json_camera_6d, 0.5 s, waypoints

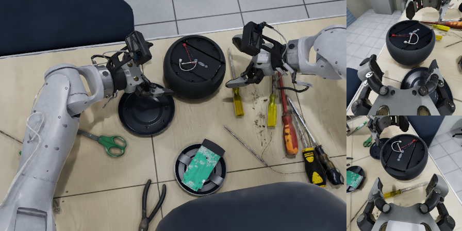R 138 -130 848, -87 3 50, 19 -90 38, 119. L -26 -117 857, 85 -26 47, 41 88 -26, 121. Camera 856, 0 -32 -95
{"right": {"position": [0.138, -0.130, 0.848], "rotation": [-0.461, -0.428, -0.778, 0.193, -0.903, 0.383], "gripper": 0.119}, "left": {"position": [-0.026, -0.117, 0.857], "rotation": [0.343, -0.407, -0.846, 0.410, 0.876, -0.255], "gripper": 0.121}}

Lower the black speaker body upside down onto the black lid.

{"right": {"position": [0.135, -0.135, 0.864], "rotation": [-0.373, -0.320, -0.871, 0.049, -0.944, 0.325], "gripper": 0.121}, "left": {"position": [-0.019, -0.115, 0.864], "rotation": [0.334, -0.391, -0.858, 0.318, 0.903, -0.288], "gripper": 0.121}}
